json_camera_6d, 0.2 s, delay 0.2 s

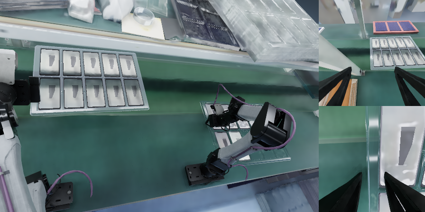R 289 95 1072, -35 26 90, 93 1 36, 46. L -398 -69 519, -36 -44 82, 92 0 40, 90. Camera 825, 33 -51 -79
{"right": {"position": [0.289, 0.095, 1.072], "rotation": [-0.082, -0.965, 0.250, 0.933, 0.014, 0.360], "gripper": 0.046}, "left": {"position": [-0.398, -0.069, 0.519], "rotation": [0.172, -0.900, -0.400, 0.917, -0.002, 0.400], "gripper": 0.090}}

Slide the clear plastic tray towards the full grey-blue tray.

{"right": {"position": [0.285, 0.101, 1.078], "rotation": [-0.089, -0.965, 0.246, 0.933, 0.006, 0.359], "gripper": 0.021}, "left": {"position": [-0.398, -0.069, 0.519], "rotation": [0.173, -0.900, -0.400, 0.917, -0.002, 0.400], "gripper": 0.090}}
